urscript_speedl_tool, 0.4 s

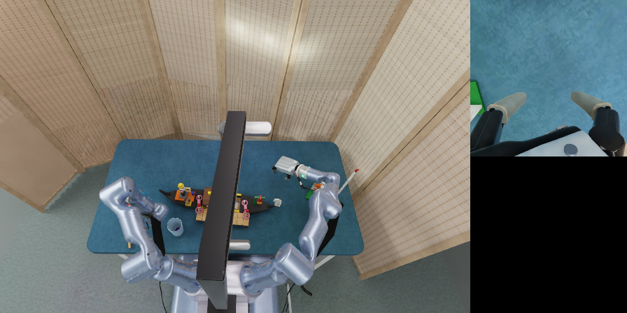R 260 1195 672, 0 100 0, -80 0 60, 50, tips 3 64 133, 5 135 140, -7 87 84, -25 86 81, -44 91 80. L -468 1202 518, -9 99 -7, -70 -1 72, 35, tips -1 65 137, 1 123 144, 11 83 87, 29 83 82, 48 89 80. Camera 1333, 1 83 55, 100 -2 0

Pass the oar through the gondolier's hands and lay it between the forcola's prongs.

speedl(in_tool([0.000, 0.000, 0.000, 0.00, 0.00, 0.00]), a=5) # right
rq_move(113) # right
set_thumb([0.000, 0.000, 0.000]) # right
set_index([0.000, 0.000, 0.000]) # right
set_middle([0.000, 0.000, 0.000]) # right
set_ring([0.000, 0.000, 0.000]) # right
set_little([0.000, 0.000, 0.000]) # right
speedl(in_tool([0.056, 0.004, 0.053, 0.08, -0.03, -0.68]), a=5) # left
rq_move(183) # left
set_thumb([0.000, 0.005, -0.001]) # left
set_index([0.000, -0.006, -0.002]) # left
set_middle([0.000, 0.000, 0.000]) # left
set_ring([0.000, 0.000, 0.000]) # left
set_little([0.000, 0.000, 0.000]) # left
